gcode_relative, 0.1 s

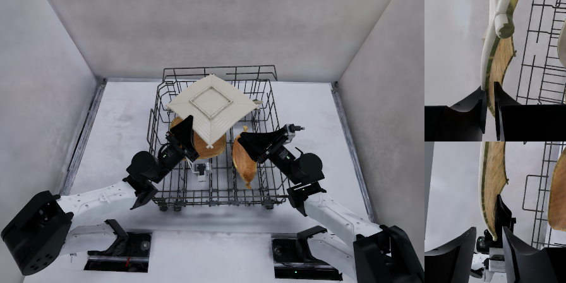R 272 -94 281, 69 70 19, 12 14 -98, 34. L 313 65 297, 70 -68 23, 16 -15 -97, 8. Camera -89 -16 873, 50 3 -86, 3 -100 -1

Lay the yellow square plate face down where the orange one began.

T1 G91 G1 X0.1 Y0.6 Z2.0 A0.1 B-0.4 C-0.1 S34.4
T2 G91 G1 X0.0 Y-0.1 Z0.6 A0.0 B0.0 C0.0 S0.0
